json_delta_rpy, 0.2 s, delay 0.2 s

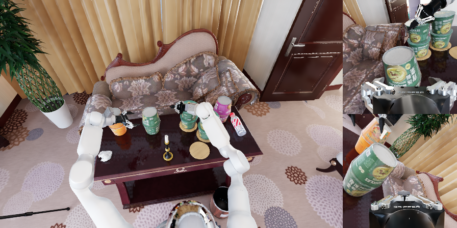R 832 11 225, 59 70 -41, 70 -19 69, 0. L 749 244 210, 43 -73 -53, -90 -41 -17, 102. Camera -86 43 1111, 69 -3 -72, -8 -100 -3

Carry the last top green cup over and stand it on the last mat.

{"right": {"position": {"x": 1.2, "y": 8.4, "z": -7.5}, "rotation": {"roll": 0.4, "pitch": 0.3, "yaw": 0.6}}, "left": {"position": {"x": 4.2, "y": -1.9, "z": -6.7}, "rotation": {"roll": -0.1, "pitch": 0.0, "yaw": 0.1}, "grip": 1.00}}
